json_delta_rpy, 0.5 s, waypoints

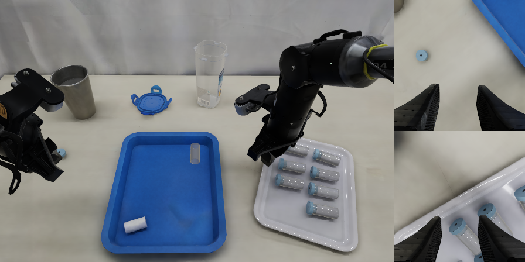R 362 -171 75, 4 1 -100, 65 -76 1, 35. L 299 240 152, 40 0 -92, -58 -78 -25, 36. Camera 19 -16 506, 68 0 -73, 1 -100 1

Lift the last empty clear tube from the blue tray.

{"right": {"position": {"x": 35.0, "y": 135.4, "z": -11.5}, "rotation": {"roll": 3.1, "pitch": -2.8, "yaw": -35.6}, "grip": 0.37}, "left": {"position": {"x": 0.0, "y": 0.0, "z": -0.1}, "rotation": {"roll": 0.0, "pitch": 0.1, "yaw": -0.1}, "grip": 0.36}}
